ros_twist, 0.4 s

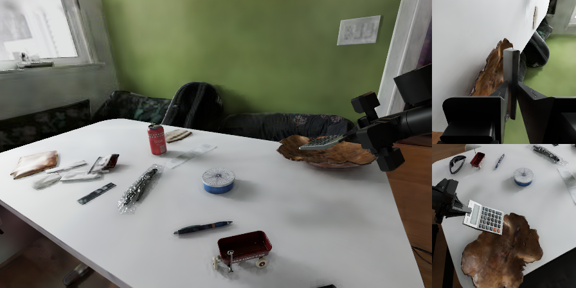R 350 -16 153, 84 -16 -51, 52 1 85, 9. Camera 156 582 378, 73 -56 -40, -62 -78 -5

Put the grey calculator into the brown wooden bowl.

twist: {linear: {x: 0.046, y: -0.218, z: -0.017}, angular: {x: -0.12, y: -0.01, z: -0.64}}
gripper: {position: 0.000}
